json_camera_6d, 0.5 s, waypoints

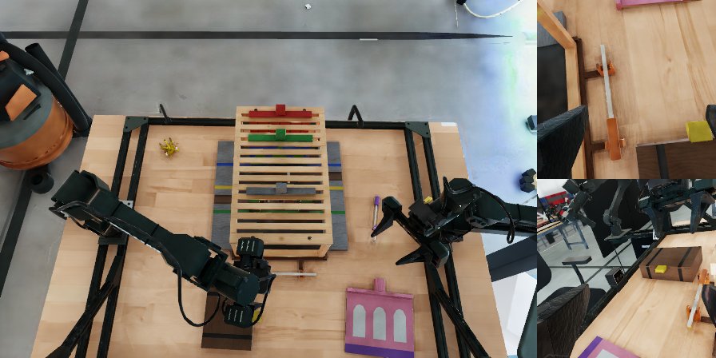R 272 157 840, -85 52 -13, -48 -64 61, 80. L -14 248 861, 57 35 74, -15 93 -33, 80. Camera 1047, 0 -41 -91
{"right": {"position": [0.272, 0.157, 0.840], "rotation": [-0.231, -0.574, -0.785, -0.478, -0.636, 0.606], "gripper": 0.080}, "left": {"position": [-0.014, 0.248, 0.861], "rotation": [0.805, -0.072, -0.589, -0.155, 0.933, -0.325], "gripper": 0.080}}

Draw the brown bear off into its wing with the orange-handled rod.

{"right": {"position": [0.272, 0.157, 0.841], "rotation": [-0.233, -0.574, -0.785, -0.478, -0.636, 0.606], "gripper": 0.080}, "left": {"position": [-0.005, 0.280, 0.873], "rotation": [0.829, -0.002, -0.560, -0.203, 0.931, -0.305], "gripper": 0.080}}
